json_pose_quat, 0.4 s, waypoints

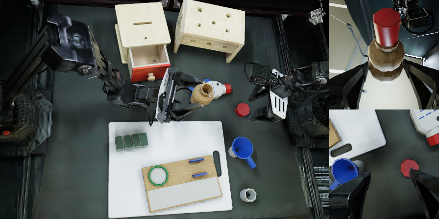R 7 -203 109, -8 40 -91, 93 -31 -21, 62. L 7 -19 218, -21 -82 54, 97 -26 -1, 52. Camera -252 200 863, 32 -18 -93, -6 -98 17
{"right": {"position": [0.007, -0.203, 0.109], "rotation": [0.191, -0.803, -0.557, -0.086], "gripper": 0.062}, "left": {"position": [0.007, -0.019, 0.218], "rotation": [0.532, 0.380, 0.296, -0.697], "gripper": 0.052}}

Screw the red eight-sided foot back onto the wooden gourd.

{"right": {"position": [0.035, -0.224, 0.058], "rotation": [0.002, -0.838, -0.545, 0.003]}, "left": {"position": [0.009, -0.022, 0.216], "rotation": [0.533, 0.384, 0.307, -0.689], "gripper": 0.039}}
